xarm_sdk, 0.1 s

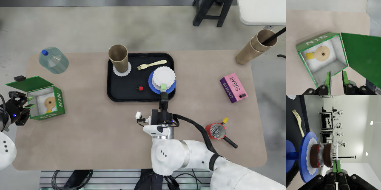R 536 -101 149, 100 -4 -1, 1 0 100, 2. L 471 457 161, 50 1 -87, 87 1 50, 26. Camera 314 -17 875, 25 1 -97, -1 -100 -1
right.set_servo_cartesian([535.6, -101.1, 148.7, 90.8, -0.1, 87.6])
right.set_gripper_position(17)
left.set_servo_cartesian([470.7, 457.3, 161.5, 150.2, -0.2, 90.5])
left.set_gripper_position(256)

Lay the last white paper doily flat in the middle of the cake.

right.set_servo_cartesian([537.5, -98.1, 137.7, 90.4, -0.2, 87.8])
right.set_gripper_position(0)
left.set_servo_cartesian([470.7, 457.4, 161.6, 150.2, -0.2, 90.5])
left.set_gripper_position(249)
